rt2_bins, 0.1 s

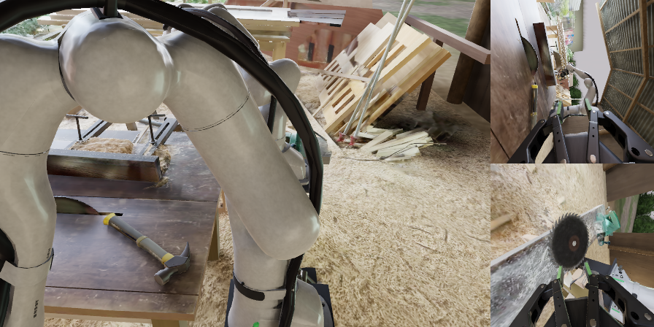R 292 -775 132, -68 17 -71, -69 17 70, 50. L 470 272 342, 6 -100 2, -1 2 100, 51. Camera -6 819 823, 6 -86 -51, -100 -8 0

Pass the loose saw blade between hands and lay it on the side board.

0 130 128 138 128 126 128 110 128 128 128 128 128 128 110
